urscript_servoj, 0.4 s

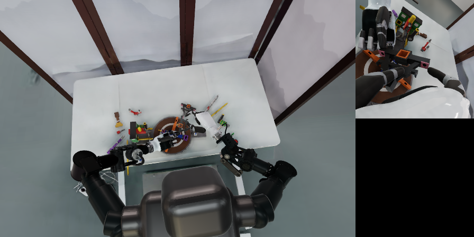R joints 32 -29 35 107 -91 -22 -22, 415 -45 233, 18 86 -49, 84 13 53, 34, tips -31 128 185, -36 177 193, -34 130 137, -57 133 135, -75 133 133. L joints -68 31 17 -94 -45 -5 -9, 371 0 180, 28 -85 44, 59 -20 -78, 14, tips 46 132 180, 52 163 188, 48 129 136, 70 130 131, 89 132 128. Camera 40 19 1244, 36 -2 -93, -8 -100 -2
servoj([0.5623, -0.5143, 0.6103, 1.8590, -1.5935, -0.3764, -0.3812]) # right
rq_move(160) # right
set_thumb([-0.031, 0.128, 0.185]) # right
set_index([-0.036, 0.177, 0.193]) # right
set_middle([-0.034, 0.130, 0.137]) # right
set_ring([-0.057, 0.133, 0.135]) # right
set_little([-0.075, 0.133, 0.133]) # right
servoj([-1.1946, 0.5475, 0.2909, -1.6466, -0.7907, -0.0919, -0.1598]) # left
rq_move(217) # left
set_thumb([0.046, 0.132, 0.180]) # left
set_index([0.052, 0.163, 0.188]) # left
set_middle([0.048, 0.129, 0.136]) # left
set_ring([0.070, 0.130, 0.131]) # left
set_little([0.089, 0.132, 0.128]) # left

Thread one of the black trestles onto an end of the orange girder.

servoj([0.5611, -0.5127, 0.6129, 1.8583, -1.5985, -0.3785, -0.3847]) # right
rq_move(146) # right
set_thumb([-0.031, 0.129, 0.184]) # right
servoj([-1.1637, 0.5541, 0.2784, -1.6209, -0.8093, -0.1411, -0.1681]) # left
rq_move(255) # left
set_ring([0.069, 0.130, 0.131]) # left
